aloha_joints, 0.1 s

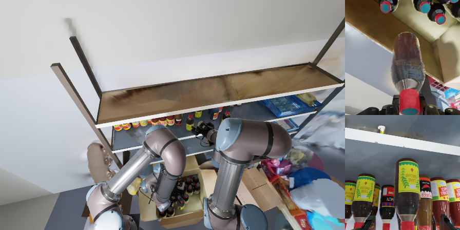R joints 77 -66 139 -221 -59 -17, 580 -160 153, 83 34 -44, -38 92 0, 87. L joints 35 -27 137 -208 -129 78, 188 -16 -197, -45 -45 -77, 71 -71 0, 29. Camera -92 26 992, 68 -1 -73, -4 -100 -2
[0.618, -0.466, 2.385, -3.626, -2.244, 1.368, 0.33, 1.350, -1.156, 2.428, -3.859, -1.027, -0.299, 0.99]

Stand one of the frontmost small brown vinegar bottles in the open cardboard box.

[0.624, -0.237, 2.246, -3.711, -2.245, 1.375, 0.00, 1.410, -1.020, 2.331, -3.877, -1.086, -0.279, 1.00]
